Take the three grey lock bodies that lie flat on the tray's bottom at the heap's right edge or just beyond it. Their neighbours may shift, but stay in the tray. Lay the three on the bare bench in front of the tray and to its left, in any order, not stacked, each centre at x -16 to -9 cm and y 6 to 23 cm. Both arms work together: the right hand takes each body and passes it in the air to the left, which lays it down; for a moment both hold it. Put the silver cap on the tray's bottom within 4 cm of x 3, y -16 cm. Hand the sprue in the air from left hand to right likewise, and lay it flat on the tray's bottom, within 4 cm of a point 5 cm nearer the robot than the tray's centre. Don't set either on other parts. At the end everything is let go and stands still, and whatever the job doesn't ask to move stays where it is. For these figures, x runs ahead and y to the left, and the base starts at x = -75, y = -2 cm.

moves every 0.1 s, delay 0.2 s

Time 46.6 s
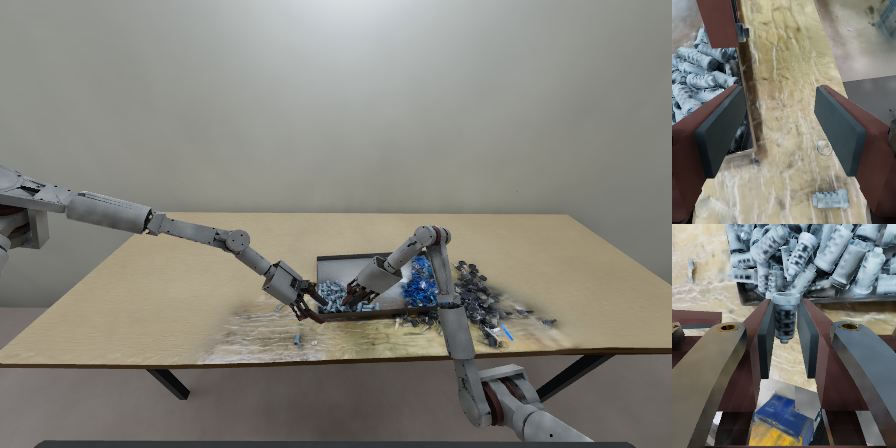C536 R510651354449586506586552496015e574639289 L494650345567573491486501401047e372541325 E500536

R495500495500502504490 L504498502500500497500
R495500495500502503490 L503498501499500497500
R495499496500501502490e507504497 L503498501
R496499496500501502490e509503498 L503498501500500498500
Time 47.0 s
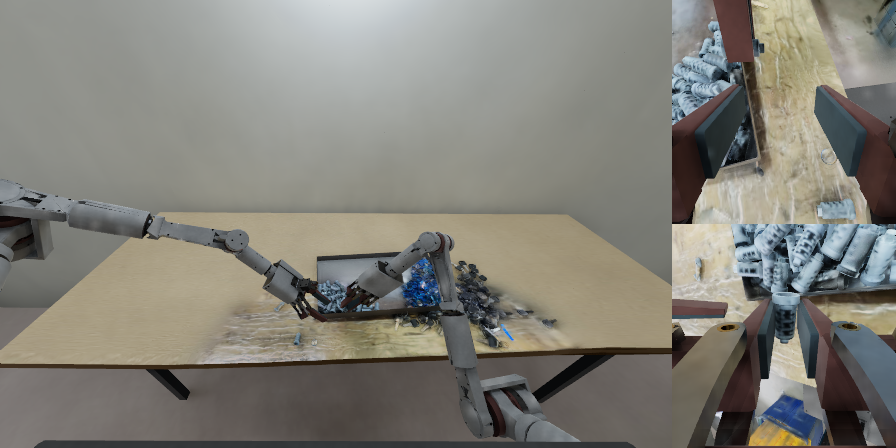C536 R508651352445583507583556494015e574641285 L495649346570570491486501401047e370546325 E500536

R498500497500501502490 L502498501
R498499498500502502490 L502498501499500498500
R497500497500502502490 L503497502e495510499
R496500497500501503490 L502498501500500498500
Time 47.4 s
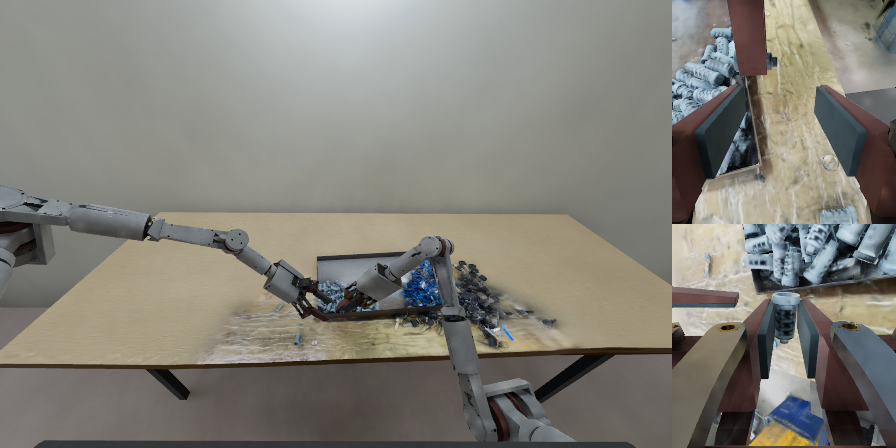C536 R506651350442581508581559493015e576643283 L496648346572568490486501401047e368549325 E500536

R497499497e507503497 L502498501
R497499497499501502490e508502498 L502499501500500498500
R498500497500501502490 L503498501
R497500497500501502490 L502498501499500498500
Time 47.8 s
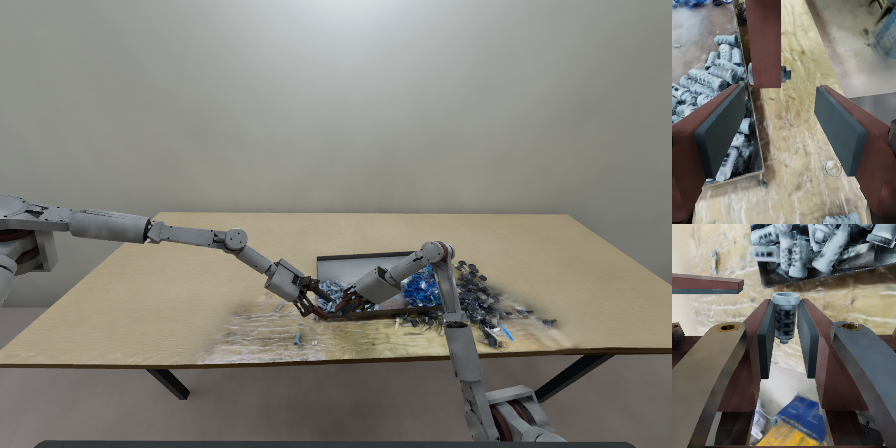C536 R504651348439579508578562491015e576644281 L497647347574566490486501401047e367553324 E500536

R497500497500501502490 L502498501
R497499498500501502490 L502499500
R499500499
Re505500501
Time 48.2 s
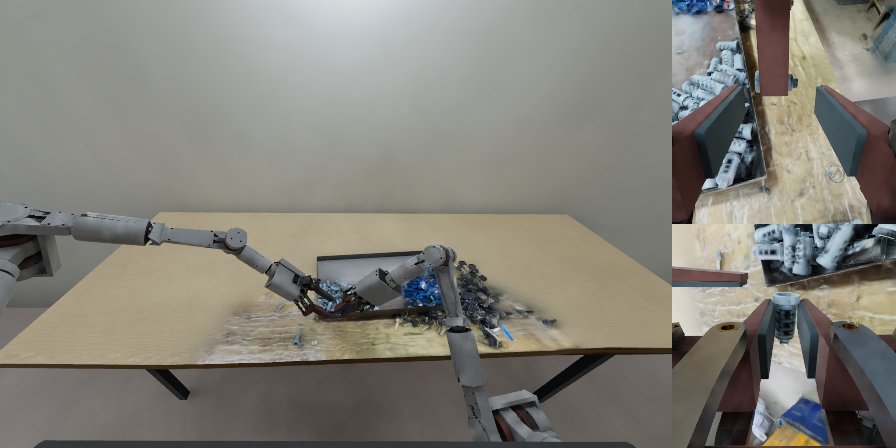C536 R503651348437577510576564490015e577645279 L498647347576565490486501401047e366555324 E500536

Re505500501
hold
hold
hold
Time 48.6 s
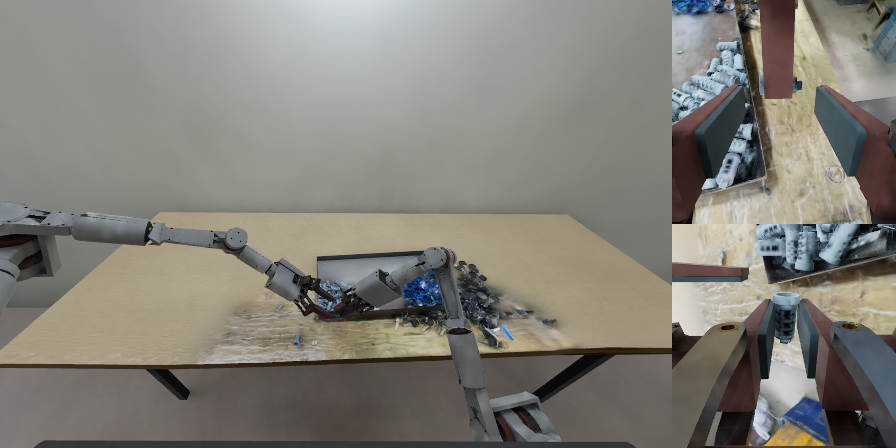C536 R503651347436576509576565489015e578646279 L498647347576565490486501401047e367555324 E500536

L505502500
L510505499
L509505498
L507505498
L508506498
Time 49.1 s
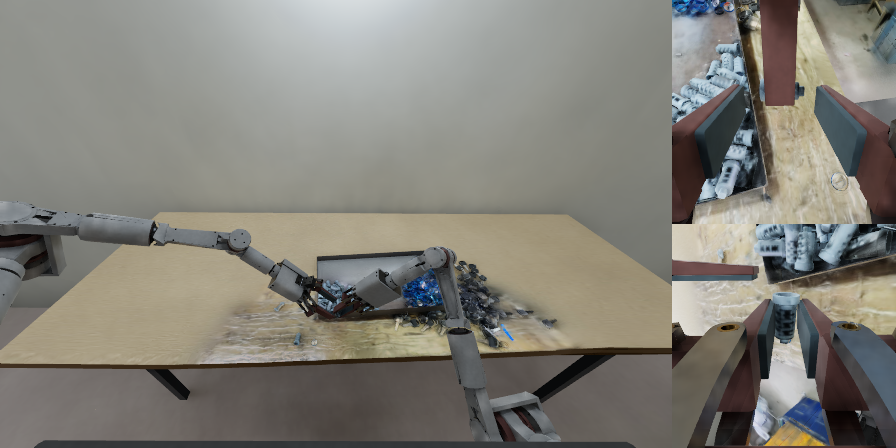C536 R503651347436576509576565489015e578646279 L501648347576565489486501401047e369556325 E500536

L508506498
Re507500502 L507506499
Re507500502 L504504499500500499460e502506501
L501501499500500499460
